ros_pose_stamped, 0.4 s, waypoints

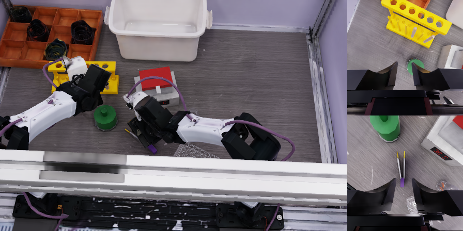R 238 17 70, 46 45 -76, 71 -70 1, 47. L 322 222 121, 63 33 -70, 46 -89 -1, 43. Camera -391 -88 1284, 50 2 -87, 5 -100 0
right_pose: {position: {x: 0.2385, y: 0.0174, z: 0.0696}, orientation: {x: -0.866, y: -0.363, z: -0.319, w: 0.128}}
right_gripper: {position: 0.0474}
left_pose: {position: {x: 0.3215, y: 0.2223, z: 0.1212}, orientation: {x: -0.896, y: -0.216, z: -0.377, w: 0.095}}
left_gripper: {position: 0.0426}

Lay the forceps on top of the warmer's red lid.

right_pose: {position: {x: 0.2385, y: 0.0192, z: 0.0648}, orientation: {x: -0.867, y: -0.370, z: -0.308, w: 0.130}}
right_gripper: {position: 0.0481}
left_pose: {position: {x: 0.3202, y: 0.2271, z: 0.1147}, orientation: {x: -0.890, y: -0.223, z: -0.384, w: 0.102}}
left_gripper: {position: 0.0438}
